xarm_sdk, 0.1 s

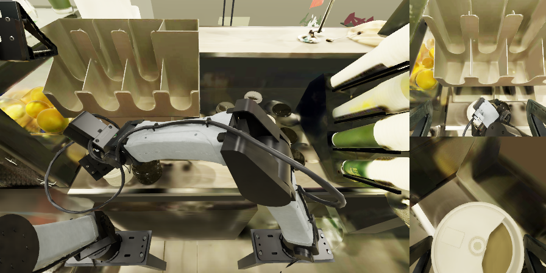R 222 279 122, 45 55 -71, 77 -64 -1, 91. L 207 289 439, 79 0 -61, 1 -100 0, 98. Camera -74 -3 548, 66 -2 -75, -1 -100 1
right.set_servo_cartesian([222.1, 279.0, 121.5, -179.5, -45.0, 50.2])
right.set_gripper_position(790)
left.set_servo_cartesian([206.6, 288.9, 438.9, 179.9, -52.7, 0.5])
left.set_gripper_position(850)

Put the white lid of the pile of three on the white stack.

right.set_servo_cartesian([218.4, 290.2, 91.1, -180.1, -43.4, 53.5])
right.set_gripper_position(730)
left.set_servo_cartesian([206.6, 288.9, 438.9, 180.0, -52.5, 0.5])
